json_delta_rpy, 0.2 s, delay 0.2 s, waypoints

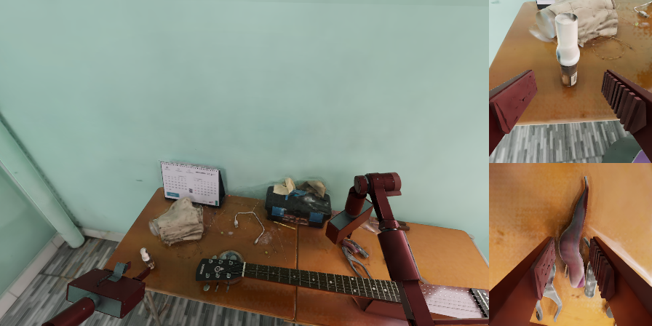R 567 -375 36, 7 -14 -99, 49 -85 16, 31. L 455 318 76, 77 -23 -60, -29 -96 0, 60. Base. Camera 102 1 781, 77 -3 -64, -3 -100 0

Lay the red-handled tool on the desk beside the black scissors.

{"right": {"position": {"x": 0.3, "y": -0.5, "z": -6.5}, "rotation": {"roll": -0.1, "pitch": 0.2, "yaw": 0.1}}, "left": {"position": {"x": 0.8, "y": -0.6, "z": 0.6}, "rotation": {"roll": 0.2, "pitch": 0.6, "yaw": 0.0}}}
